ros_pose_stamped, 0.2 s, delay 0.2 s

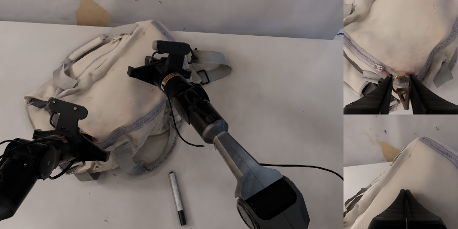R 561 92 146, 72 50 -48, 30 -85 -44, 0. L 333 215 161, 47 -12 -87, -24 -97 0, 23. Camera 84 -1 895, 41 3 -91, 8 -100 0
right_pose: {position: {x: 0.5613, y: 0.0920, z: 0.1462}, orientation: {x: -0.858, y: -0.035, z: -0.432, w: 0.275}}
right_gripper: {position: 0.0000}
left_pose: {position: {x: 0.3327, y: 0.2148, z: 0.1608}, orientation: {x: 0.961, y: -0.117, z: 0.248, w: 0.031}}
left_gripper: {position: 0.0234}

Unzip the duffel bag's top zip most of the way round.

right_pose: {position: {x: 0.5545, y: 0.0900, z: 0.1172}, orientation: {x: -0.877, y: -0.037, z: -0.404, w: 0.258}}
left_pose: {position: {x: 0.3403, y: 0.1485, z: 0.1578}, orientation: {x: 0.934, y: -0.193, z: 0.295, w: 0.064}}
left_gripper: {position: 0.0000}
